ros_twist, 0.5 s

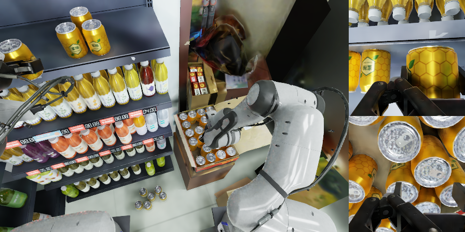R 519 -234 -660, 18 23 -96, -84 54 -3, 75. L 413 368 59, 85 4 -52, -5 100 -1, 66. Camera -21 -4 410, 55 -5 -84, -8 -100 0

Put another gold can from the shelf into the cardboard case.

right_twist: {linear: {x: -0.005, y: 0.010, z: 0.268}, angular: {x: 0.22, y: 0.03, z: 0.55}}
right_gripper: {position: 0.088}
left_twist: {linear: {x: -0.036, y: -0.216, z: -0.066}, angular: {x: 0.08, y: 0.20, z: -0.39}}
left_gripper: {position: 0.026}
